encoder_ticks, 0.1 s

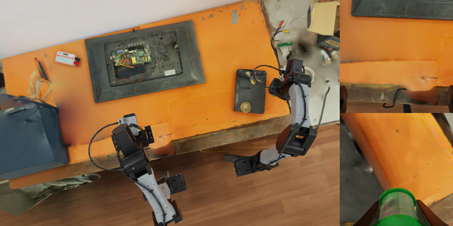R joints -27 105 84 -69 0 14, 302 -381 97, -1 1 -100, -65 -76 0, 34. L joints 13 76 97 -84 5 12, 271 278 304, 47 2 -88, 0 -100 -2, 98. Camera 185 155 1408, 11 -3 -99, -25 -97 0
1745,3248,3002,1261,2044,2207,34,2196,2915,3154,1097,2104,2185,98

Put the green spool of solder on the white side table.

1606,3317,3101,1234,2049,2190,0,2196,2915,3154,1097,2104,2185,98
